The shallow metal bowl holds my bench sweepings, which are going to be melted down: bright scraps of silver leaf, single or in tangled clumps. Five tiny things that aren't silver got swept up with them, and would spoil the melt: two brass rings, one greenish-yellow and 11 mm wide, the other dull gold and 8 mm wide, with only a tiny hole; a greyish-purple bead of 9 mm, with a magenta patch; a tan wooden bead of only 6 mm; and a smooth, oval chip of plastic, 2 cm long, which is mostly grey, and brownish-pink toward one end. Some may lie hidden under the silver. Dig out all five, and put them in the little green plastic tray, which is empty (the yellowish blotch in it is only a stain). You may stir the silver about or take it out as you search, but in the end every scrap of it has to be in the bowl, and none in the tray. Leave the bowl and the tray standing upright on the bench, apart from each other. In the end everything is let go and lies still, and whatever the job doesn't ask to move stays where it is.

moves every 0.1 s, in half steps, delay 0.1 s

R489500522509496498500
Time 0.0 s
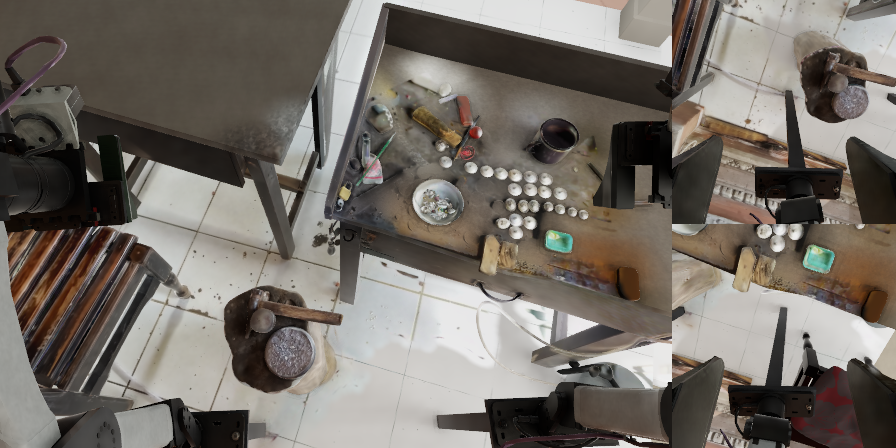C567 R597633318496588547600502504087 L420631311498587549600499507087

R478502542519492496500
R453516559523486497500
R435522565525482500500
R415532572525478500500
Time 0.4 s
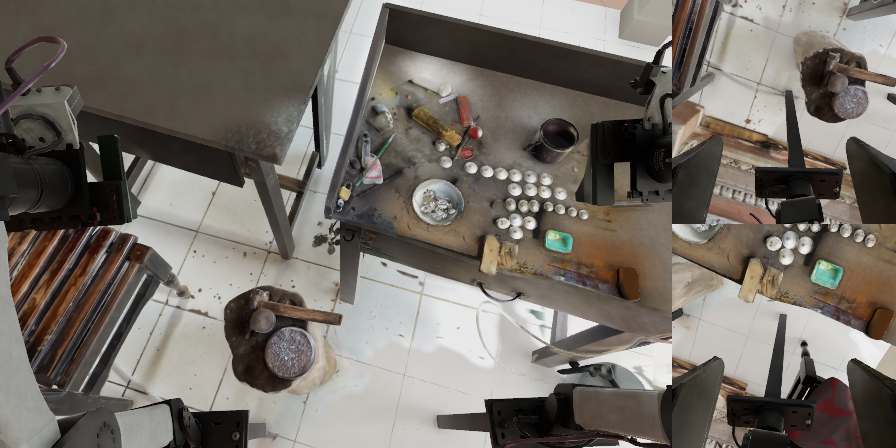C567 R591637323493587548599502511087 L420631311498587549600499507087

R402542582523476499500
R395564586520478501500
R394580590516480502500
R400604591510486500500
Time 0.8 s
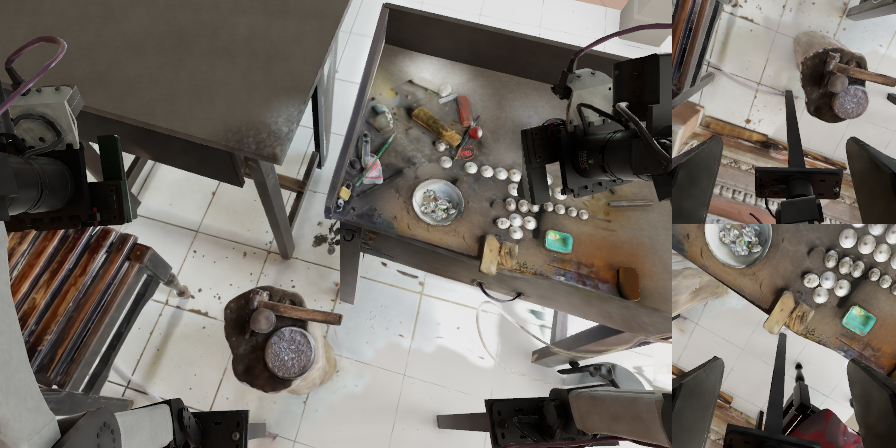C567 R574647332484584551596501528087 L420631311498587549600499507087

R404614590510488500500
R418614577510494502500
R430606568512498503500
R447594557514502503500
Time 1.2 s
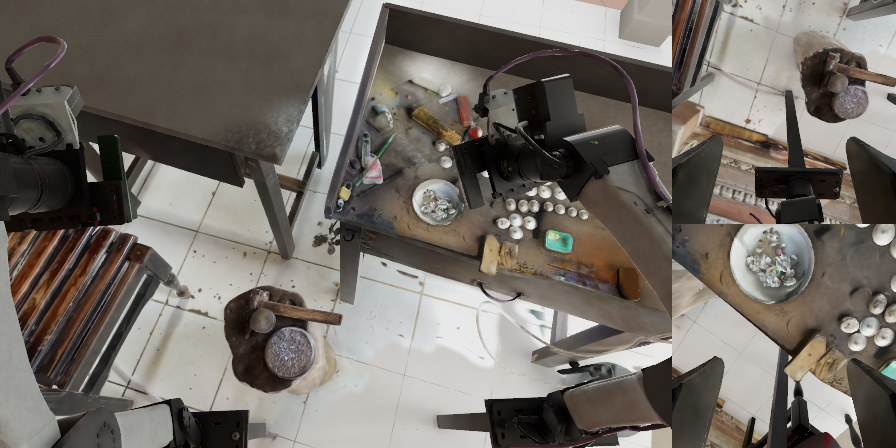C567 R559668341480586547593501537087 L420631311498587549600499507087

R458588547516504504500
R471576534514506503500
R481568526512506503500
R490552514510506502500
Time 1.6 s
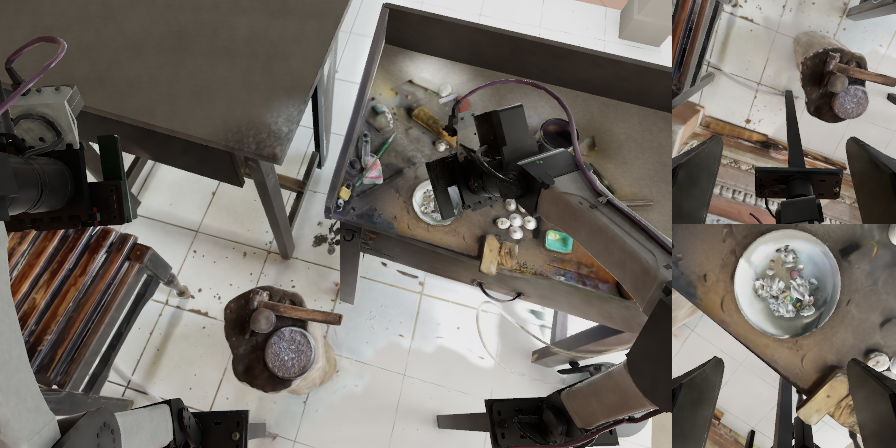C567 R553684344479585548593501538087 L420631311498587549600499507087

R498544501506506499500
R500526502504504499500
R498512508504504499500
R497502512506504501500
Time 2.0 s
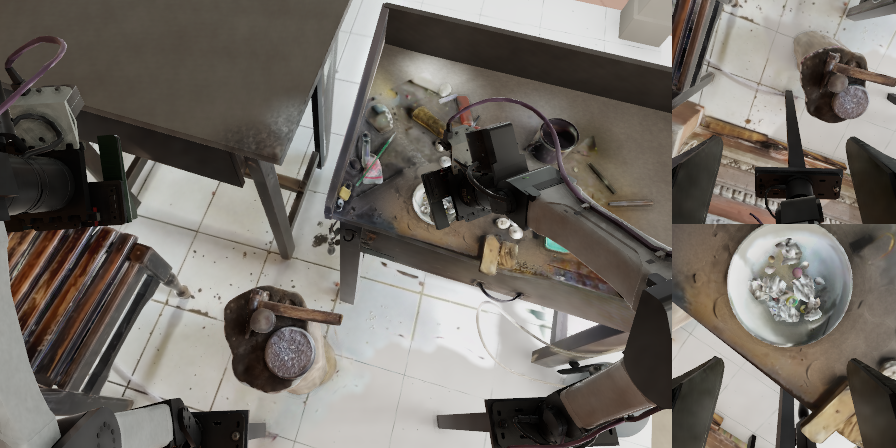C567 R553691343480585549593501537087 L420631311498587549600499507087

R498502508
R499504506
R501504504
R501504502
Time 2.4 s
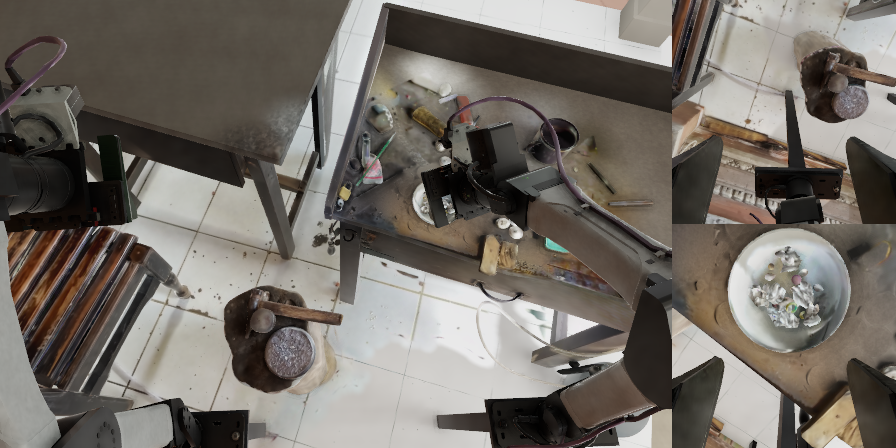C567 R553690344479584550593501536087 L420631311498587549600499507087

R500504500
hold
hold
hold
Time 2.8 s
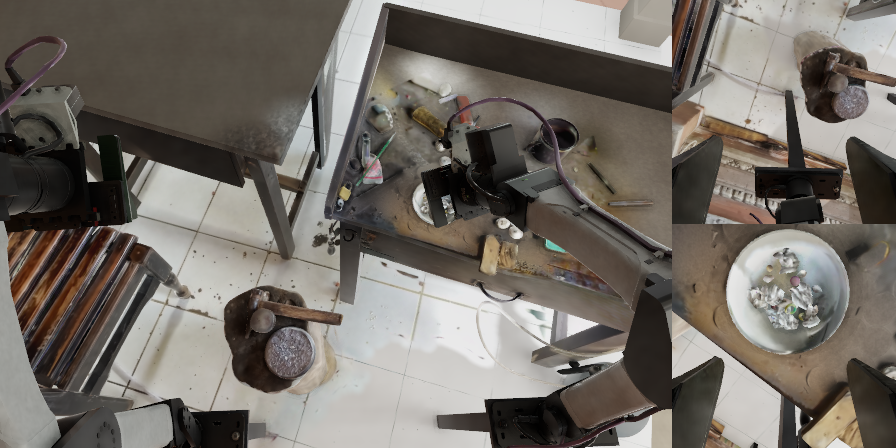C567 R553691344480584551594501535087 L420631311498587549600499507087

hold
hold
R501516488477508494460
R502528476453514489460
R490534500440520484460
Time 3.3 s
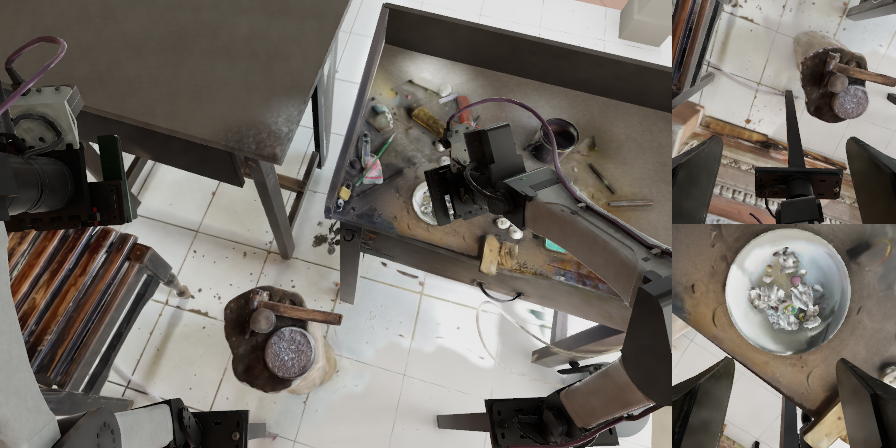C567 R552692344482586548594501534060 L420631311498587549600499507087

R480530514436522483462
R478530524443524482469
R482532514445524483487
R489528512458520486500
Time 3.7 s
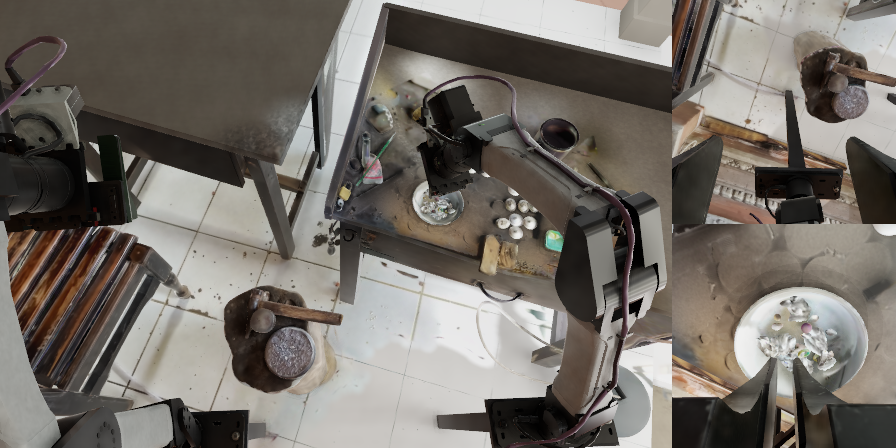C567 R546699356490595530597503524011 L420631311498587549600499507087

R493522513468514488500
R504510491476508490500
R509500478481504493500
R515496464483502494500
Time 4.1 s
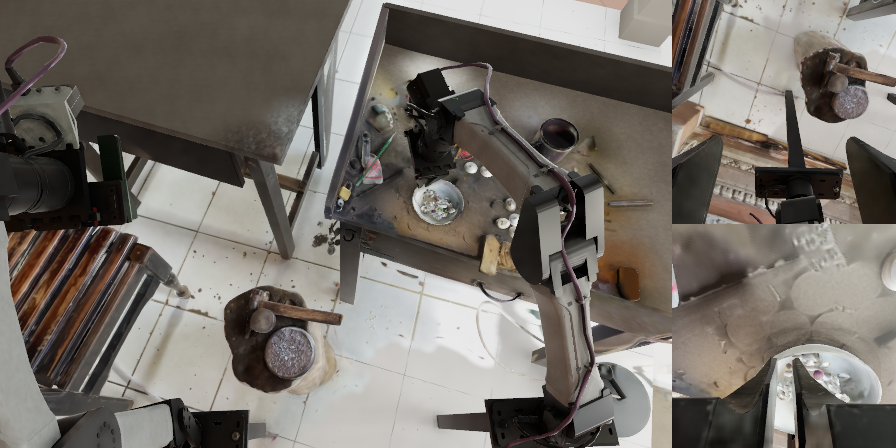C567 R542703363494597521599503517010 L420631311498587549600499507087

R513496470485502494500
R513496472487502495500
R512494474487502495500
R509496478489500495500
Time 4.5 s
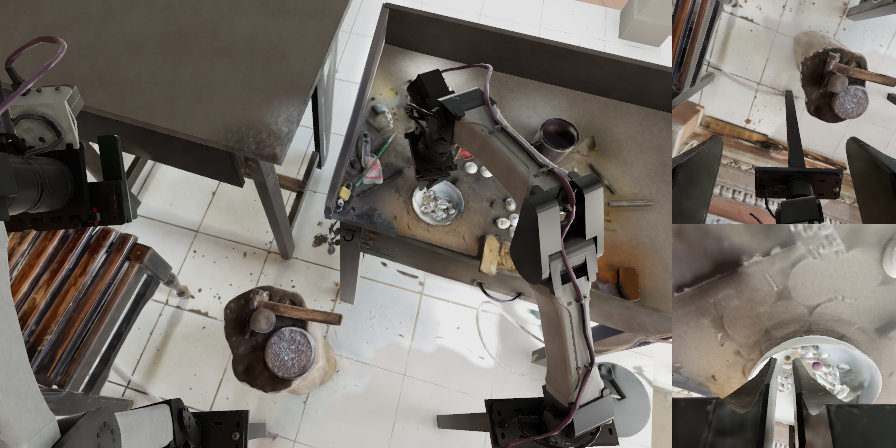C567 R543703361495598519599502516010 L420631311498587549600499507087

R508496483493500496500
R507502489495500497500
R504504493
R503502497
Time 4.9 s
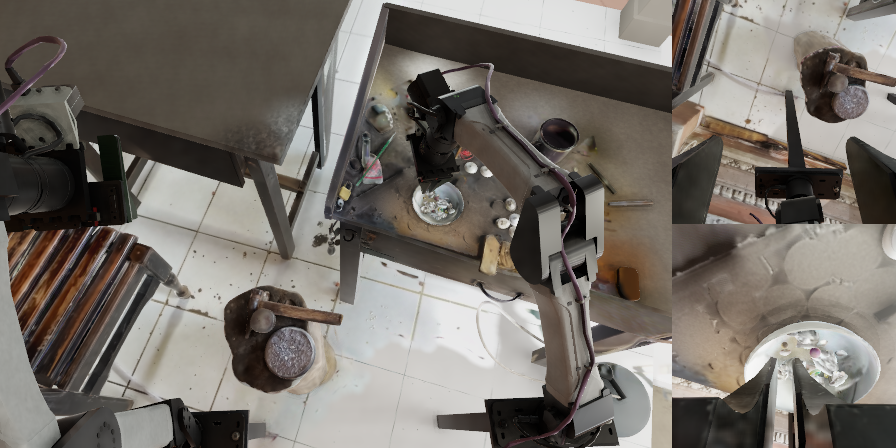C567 R544702359496599515599501516010 L420631311498587549600499507087

hold
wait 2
R498510500498500500500
R497518497
R497528497494498499500
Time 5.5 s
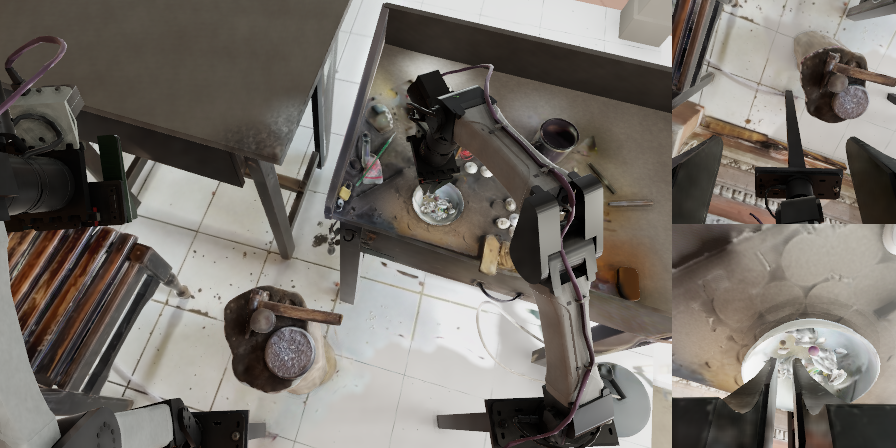C567 R544703358497599514599500516010 L420631311498587549600499507087

R496532499
R496528499496498499500
R496520501
R495508503
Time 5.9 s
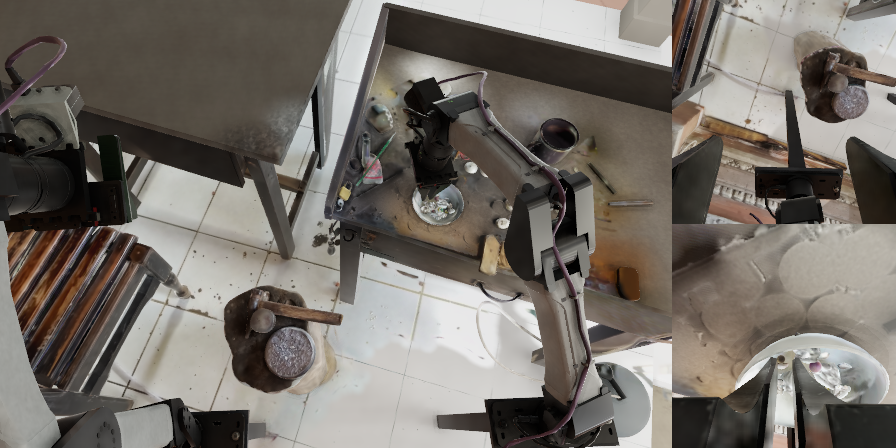C567 R545708358499599510599500516010 L420631311498587549600499507087

R493504504
R493504504
R493504504
R495504505
R495504505
R495504505
R495504505
R495504503
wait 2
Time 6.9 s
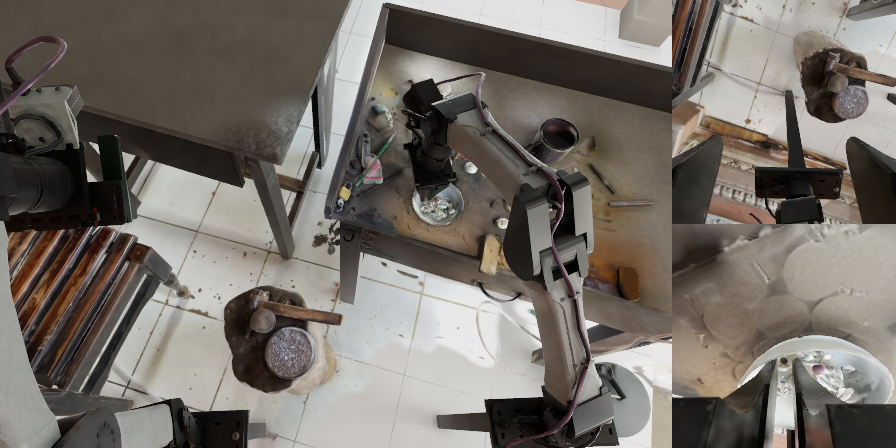C567 R544708357499599511599500516010 L420631311498587549600499507087

hold
hold
R501502496
hold
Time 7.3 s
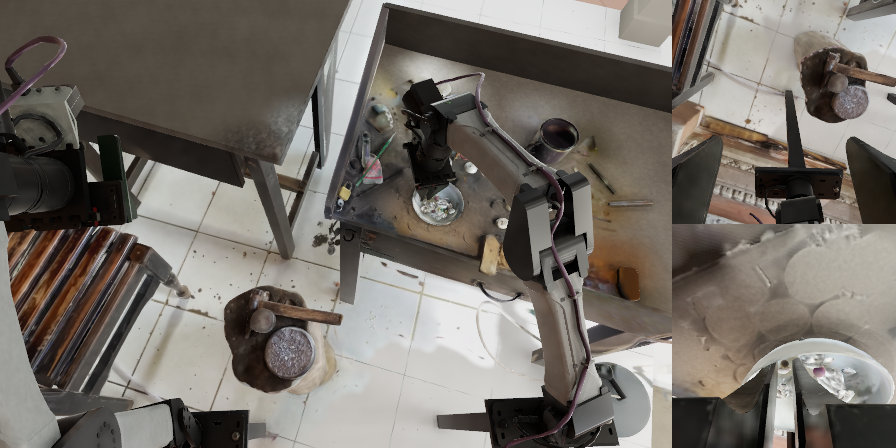C567 R544708358498599511599500516010 L420631311498587549600499507087

hold
hold
R500500498498500500495
R500500498498500500495
R500500498498500501495
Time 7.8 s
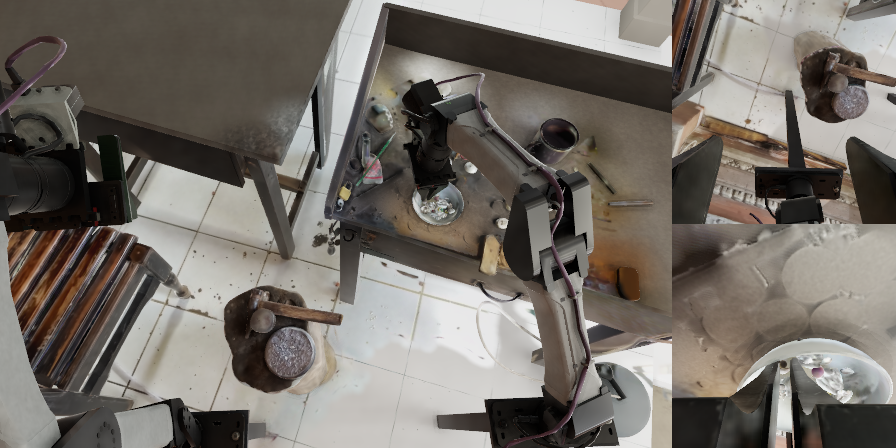C567 R544708358499599511599499516007 L420631311498587549600499507087

R498500500498500501495
hold
hold
hold
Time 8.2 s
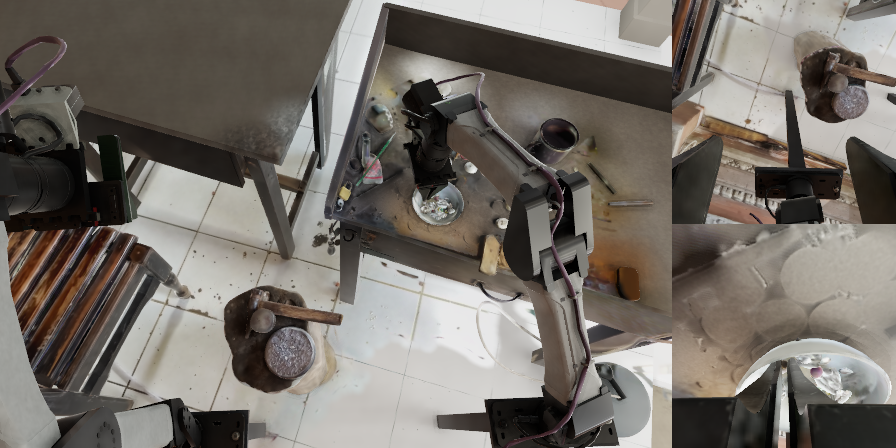C567 R544708358499599511599499516004 L420631311498587549600499507087

R498492500500500502508
R498484500501500502500
R500470498503500503500
R500458498507500504500
R500452498507500504500
R500444498509500504500
R500444498509500504500
R500446498509500504500
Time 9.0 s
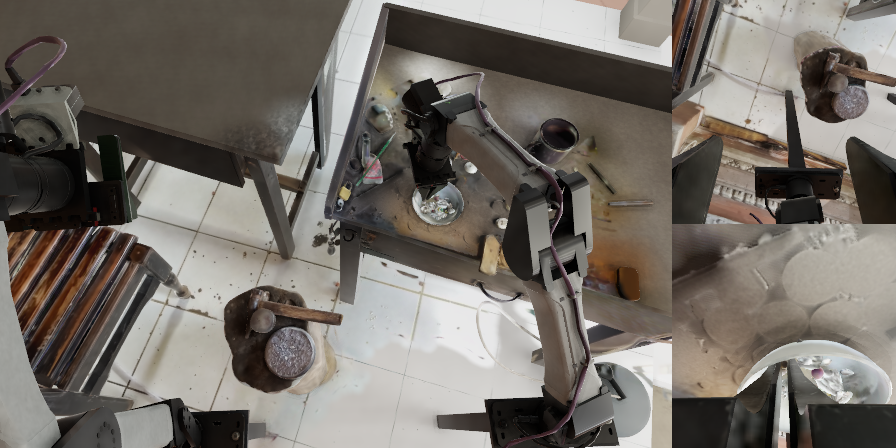C567 R544708358499599511599499516004 L420631311498587549600499507087

R500446500509500504500
R500446502509500504500
R500446502509500504500
R500446502509500504500
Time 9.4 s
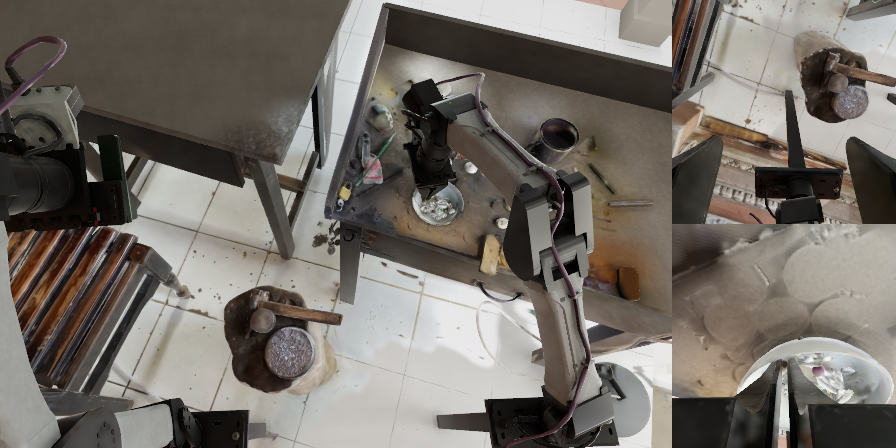C567 R544708358499599511599500516004 L420631311498587549600499507087

R501450502509500504500
R502462500508500502500
R502482499
R500500498
